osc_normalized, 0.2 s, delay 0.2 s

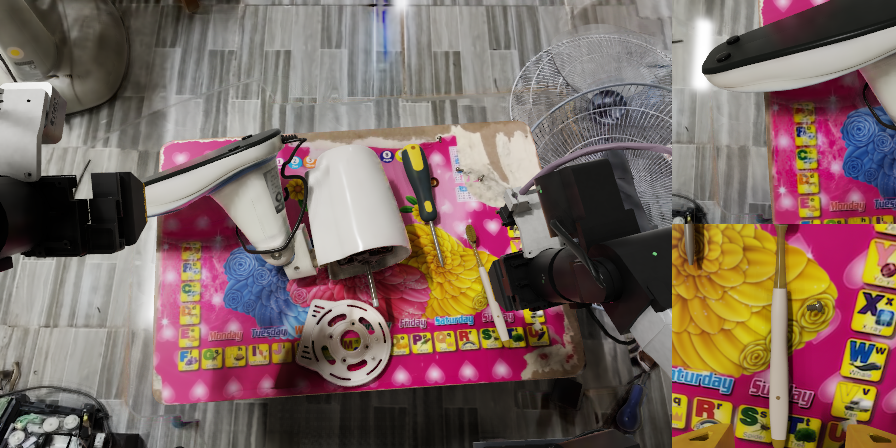R 235 -191 116, 21 4 -98, 21 -98 0, 37. L 277 280 308, 46 -2 -89, -2 -100 1, 94. Camera 97 46 739, 33 -1 -94, -4 -100 0

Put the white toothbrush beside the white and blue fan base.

[0.001, 0.001, 0.006, 0.000, 0.000, 0.000, 0.28, 0.000, 0.000, 0.000, 0.000, 0.000, 0.000, -1.00]
